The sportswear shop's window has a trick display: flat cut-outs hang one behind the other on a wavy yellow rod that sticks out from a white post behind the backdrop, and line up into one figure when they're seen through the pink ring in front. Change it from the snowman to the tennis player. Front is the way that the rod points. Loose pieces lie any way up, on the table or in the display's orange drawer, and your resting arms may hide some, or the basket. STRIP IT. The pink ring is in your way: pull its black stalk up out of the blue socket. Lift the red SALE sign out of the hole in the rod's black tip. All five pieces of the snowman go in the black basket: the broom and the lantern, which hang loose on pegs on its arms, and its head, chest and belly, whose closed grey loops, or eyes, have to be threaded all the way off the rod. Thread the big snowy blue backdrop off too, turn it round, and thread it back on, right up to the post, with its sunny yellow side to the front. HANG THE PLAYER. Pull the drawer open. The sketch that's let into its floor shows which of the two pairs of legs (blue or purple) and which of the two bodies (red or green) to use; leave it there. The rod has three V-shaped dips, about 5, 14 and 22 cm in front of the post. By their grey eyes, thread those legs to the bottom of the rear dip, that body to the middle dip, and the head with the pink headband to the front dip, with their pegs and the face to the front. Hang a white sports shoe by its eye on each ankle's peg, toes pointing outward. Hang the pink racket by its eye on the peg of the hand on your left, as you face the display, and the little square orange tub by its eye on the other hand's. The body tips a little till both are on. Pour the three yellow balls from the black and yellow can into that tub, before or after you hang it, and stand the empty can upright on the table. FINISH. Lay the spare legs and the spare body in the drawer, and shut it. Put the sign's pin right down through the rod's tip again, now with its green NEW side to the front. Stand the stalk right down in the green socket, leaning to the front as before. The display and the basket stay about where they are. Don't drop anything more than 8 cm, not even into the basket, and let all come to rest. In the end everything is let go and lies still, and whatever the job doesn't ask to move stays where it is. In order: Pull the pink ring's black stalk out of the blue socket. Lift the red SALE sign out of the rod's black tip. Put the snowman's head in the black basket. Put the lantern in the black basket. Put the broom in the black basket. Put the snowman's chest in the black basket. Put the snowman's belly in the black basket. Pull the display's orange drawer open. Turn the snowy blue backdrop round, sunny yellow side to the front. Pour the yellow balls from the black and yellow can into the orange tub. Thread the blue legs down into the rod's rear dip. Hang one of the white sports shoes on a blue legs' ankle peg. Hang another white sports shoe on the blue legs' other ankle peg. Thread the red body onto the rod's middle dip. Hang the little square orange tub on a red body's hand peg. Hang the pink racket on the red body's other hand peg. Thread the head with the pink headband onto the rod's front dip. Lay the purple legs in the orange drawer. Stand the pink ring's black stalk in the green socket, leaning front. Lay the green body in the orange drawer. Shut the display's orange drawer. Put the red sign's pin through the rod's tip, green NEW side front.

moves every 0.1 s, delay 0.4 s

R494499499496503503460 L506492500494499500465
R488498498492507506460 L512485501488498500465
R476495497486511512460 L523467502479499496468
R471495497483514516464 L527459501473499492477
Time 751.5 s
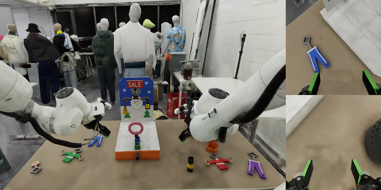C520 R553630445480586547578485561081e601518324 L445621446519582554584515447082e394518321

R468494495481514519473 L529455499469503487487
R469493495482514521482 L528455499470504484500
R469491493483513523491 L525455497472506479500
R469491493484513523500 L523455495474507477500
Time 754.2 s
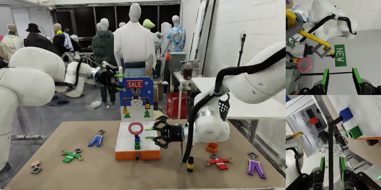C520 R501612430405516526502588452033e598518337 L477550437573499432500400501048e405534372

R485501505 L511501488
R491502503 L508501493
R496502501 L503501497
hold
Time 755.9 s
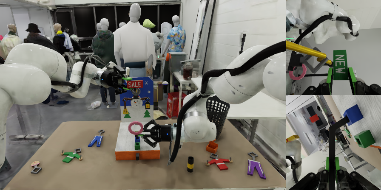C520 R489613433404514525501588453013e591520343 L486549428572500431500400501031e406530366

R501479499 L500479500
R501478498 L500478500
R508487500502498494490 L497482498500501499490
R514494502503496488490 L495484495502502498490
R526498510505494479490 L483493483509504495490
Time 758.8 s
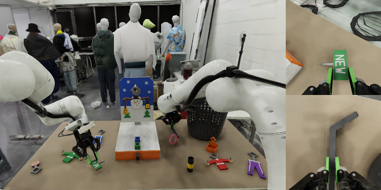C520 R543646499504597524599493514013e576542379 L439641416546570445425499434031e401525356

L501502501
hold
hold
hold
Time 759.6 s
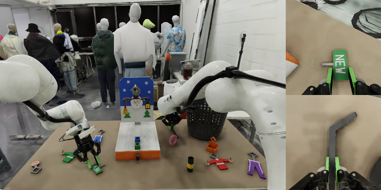C520 R542648499503597524599493514012e576542379 L439647416547570446425499434031e402526359

R499486499500499500521 L498490503500500500517
R499473497500499500513 L495480507500500500510
R492455491500495502505 L493462507
R486448488501491504500 L493453504
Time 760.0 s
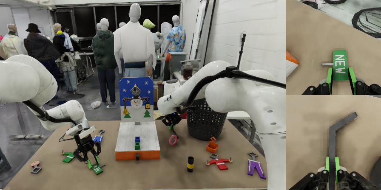C520 R542648499503597524599493514013e576542379 L439647417547570446425500434031e402526359

R481443482502487508500 L496448500
R483442479502485510500 L498449498
R483442475502483511500 L499462498
R483443473503482511500 L499475498
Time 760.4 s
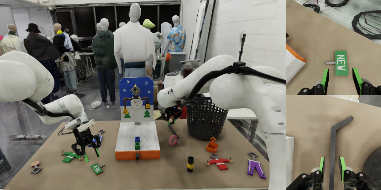C520 R541637498502597525598494517034e577538375 L438640419548570446425500434048e400525357

R482445468504480512500 L499491499
R484447465505478513500 L499497499
R481451460506475513500 L499499499
R478453459508473513500 L499499498
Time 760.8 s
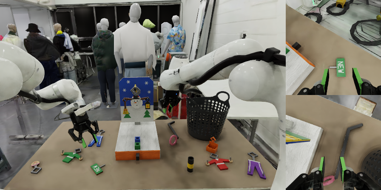C520 R533612490483595527592506538034e585528363 L438620419547570446425500434048e398522349

R472460455509472512500 L498499498
R470465454510470512500
R466473454511470511500
R465476455512471512500
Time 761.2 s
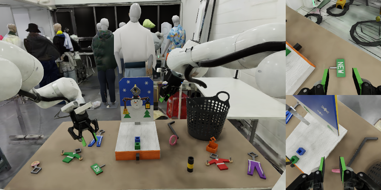C520 R524586474455586523569517570034e593521347 L438618419547570446425500434048e397522348

R467483458511474511500
R470486460511476511500
R480491473508483508500
R486494482505489505500
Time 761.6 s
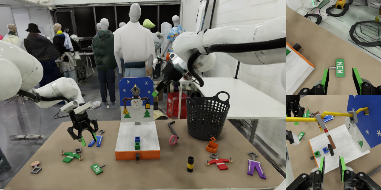C520 R511572454434574511530512595034e597518335 L437618419547570446425500434048e397522348

R495498493502495502500
R498499498
R502500501
hold
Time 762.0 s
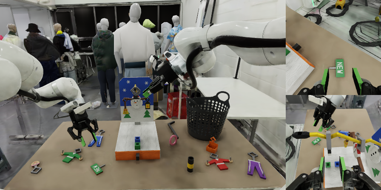C520 R500567441423564500501502600034e599518330 L437618419547570446425499434048e397522348

hold
hold
R491507501500500500492
R483514501500500500492
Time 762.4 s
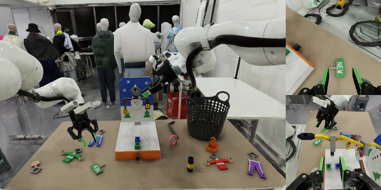C520 R499566439422563498497500600034e599518330 L437618419547570446425500434048e397522348

R479517503501501500494
R483514503
R488509501
R488510500
R492506501
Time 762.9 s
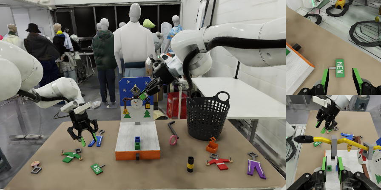C520 R495570439423563497497500600025e598518332 L437618419547570446425500434048e397522348

R497502501
R501498501
hold
hold
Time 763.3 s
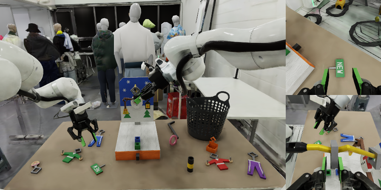C520 R490574439422563498497500600026e596518334 L437618419547570446425500434048e397522348

hold
R500500500499500500474
R500500500499500500474
R499500501500500500476
R499500501500500500486
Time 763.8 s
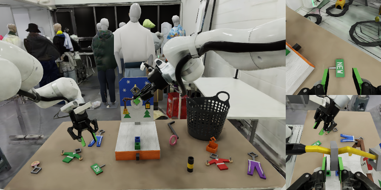C520 R490574439422563499498499600026e596518334 L437618419547570446425500434048e397522348

R499500500500500500491
R499500500500500500491
R500497500500500500491
R501493500
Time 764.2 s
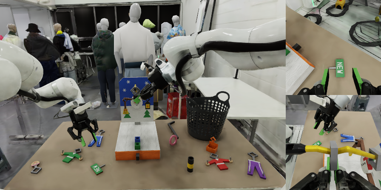C520 R490574439422563498498500600009e596518334 L437618419547570446425500434048e397522348

R501490495
R502490490
R502491486
R502492485
R502495475
R502498465
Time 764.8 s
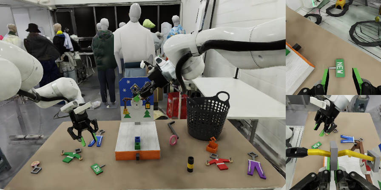C520 R489571438422563498497500600009e596518333 L437618419547570446425500434048e397522348

R505498459
R508496462500501499491
R525483471496503495491
R540473477494506490491
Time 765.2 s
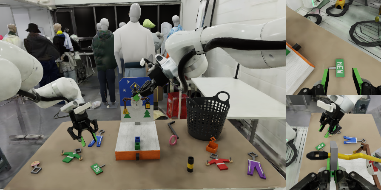C520 R490568430422563498497500600009e599518327 L437618419547570446425500434048e397522348

R556471497490512487491
R560479513488517487491
R559493531487519487491
R555496536487519488491
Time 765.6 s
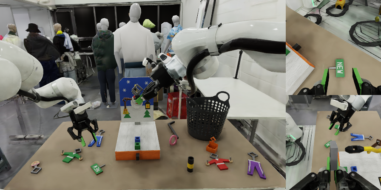C520 R496564417425566498501503600009e606518315 L437618419547570446425500434048e397522348

R553500538488520490491
R553502540488521491491
R553506539489521491491
R551507540489520491491
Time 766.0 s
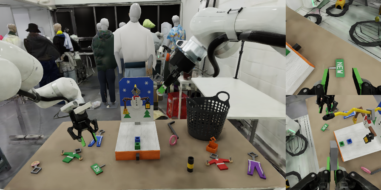C520 R520557424439579503527517595009e606519312 L437618419547570446425500434048e397522348

R550512541489520492491
R550514541489521492491
R548519540489522492491
R546521539488521492491
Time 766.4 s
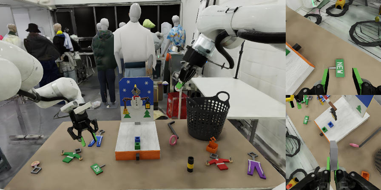C520 R542559441451587507558526577009e603518322 L437618419547570446425500434048e397522348

R545527538488521492491
R545529539488522491491
R541532536488522491491
R540534535488522492491
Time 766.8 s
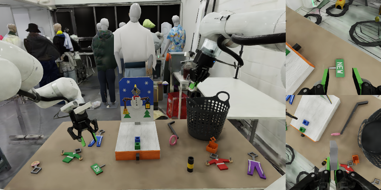C520 R562566459464593506582529550009e600519338 L437618419547570446425500434048e397522348

R531542529491518494491
R523548521493513495491
R509554508497506497491
R503557502
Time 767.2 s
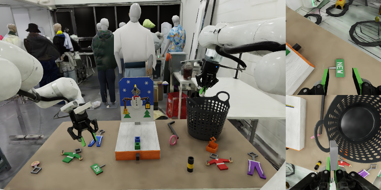C520 R577578473475597500595525520009e599523355 L437618419547570446425500434048e397522348

R500561498
R500560498
R501556499
R500552500
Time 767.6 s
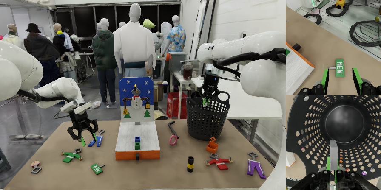C520 R587598483481598494598519499009e599529369 L437618419547570446425500434048e397522348

R500540500
R500532500
R500524499
R500522499
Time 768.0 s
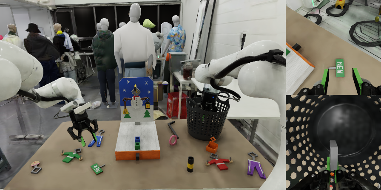C520 R587626483482598494598518499009e598531371 L437618419547570446425500434048e397522348

R501512500
R501503500
R501497500
R500498499
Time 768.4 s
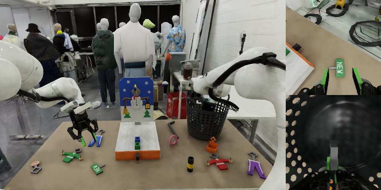C520 R587640482482598494598518499009e597533374 L437618419547570446425500434048e397522348

hold
hold
R500499499500500500520
R500499499500500500520
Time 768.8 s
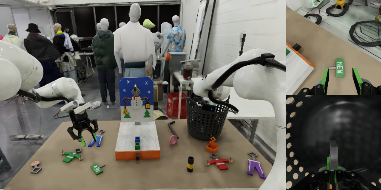C520 R587642483482598495598518499009e597534375 L437618419547570446425500434048e397522348

R500486499500500500519
R501474499500500500511
R501452499
R502441499
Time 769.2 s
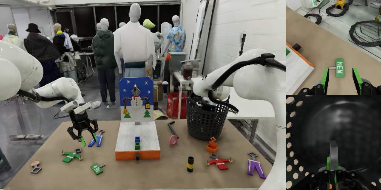C520 R587642483482598494598518499013e597533375 L437618419547570446425500434048e397522348

R501435499
R501436499
R501438500
R500438501
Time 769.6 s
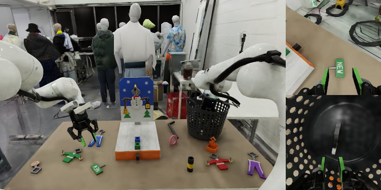C520 R587628482481598495598519499029e598531371 L437618419547570446425500434048e397522348

R492440496502503493500
R484442491505506487500
R469448483510508480500
R465453480513510478500
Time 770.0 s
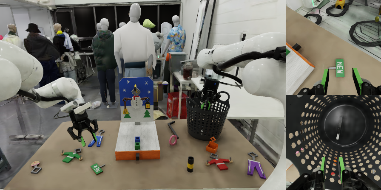C520 R587605482481598495598519499029e599528367 L437618419547570446425500434048e397522348

R460464479518511476500
R457471479520510476500
R455480479524508478500
R455485479526506481500
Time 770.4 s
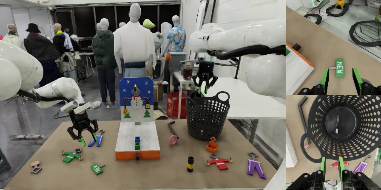C520 R578577478501600506600500491029e595524357 L437618419547570446425500434048e397522348

R455493480529502485500
R453497479531500488500
R453504481532496493500
R453508481532493495500
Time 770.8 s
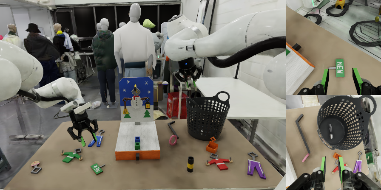C520 R562566469530591530594476476029e593520344 L437618419547570446425500434048e397522348

R453515482531488499500
R452519482530485501500
R453528483527482503500
R454532484526480504500
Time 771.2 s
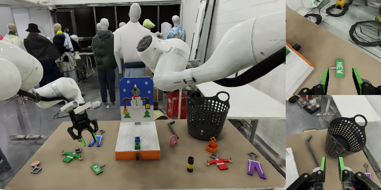C520 R541564460543563564590474465029e594518331 L437618419547570446425500434048e397522348

R458535486520480505500
R463535488516481504500
R474524494510487503500
R482517496507491502500
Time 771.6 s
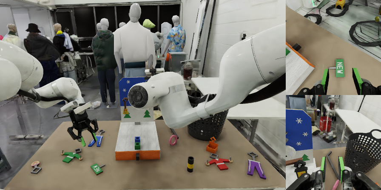C520 R519573451523527594597490479029e595518324 L437618419547570446425500434048e397522348

R492505498503496501500
R496501498
hold
hold
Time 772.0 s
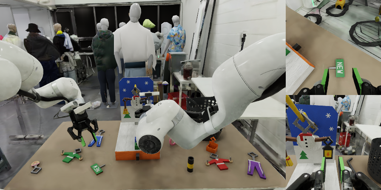C520 R506585446500509600600497500029e591518326 L437618419547570446425500434048e397522348

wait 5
R500503512500501501512
R500506523500501502512
R499508528499501501510
R498505524
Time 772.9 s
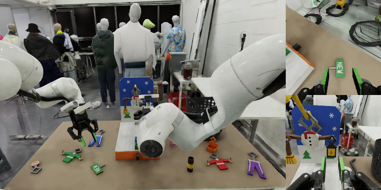C520 R504587446497506600600498503029e590518328 L437618419547570446425500434048e397522348

R498500517
R499501516
R499503510
R499502504
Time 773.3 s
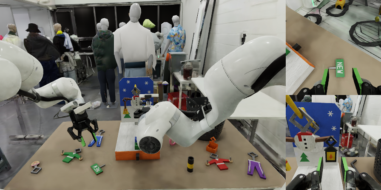C520 R504589454498507600600499502041e588519333 L437618419547570446425500434048e397522348

hold
hold
hold
R500500500500500501460
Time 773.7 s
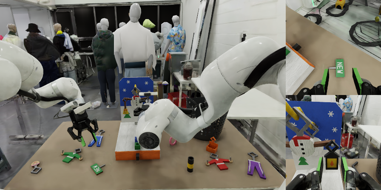C520 R504589459498507600600499502041e586520336 L437618419547570446425500434048e397522348

R500499500500500501460
R500499500500500500462
R500500500500500500471
R500501500500500500475
R500500500500500500475
